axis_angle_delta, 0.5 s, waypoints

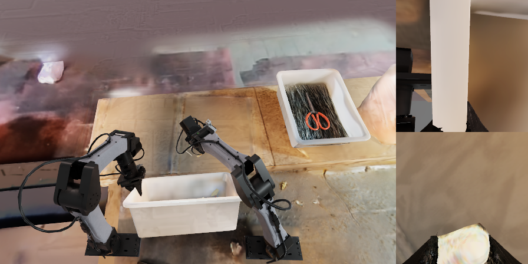R 432 -14 35, 39 6 -92, -56 -78 -28, 44. L 184 220 75, -65 -23 -73, 26 -96 6, 12. Camera 17 -42 922, 47 3 -88, 2 -100 -2

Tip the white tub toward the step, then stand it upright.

right position: -5.9 -3.1 -2.0; rotation: -0.41 -0.08 -0.91 3.8; gripper: 3.0
left position: 0.4 0.0 0.0; rotation: -0.48 -0.86 -0.18 2.6; gripper: 0.0
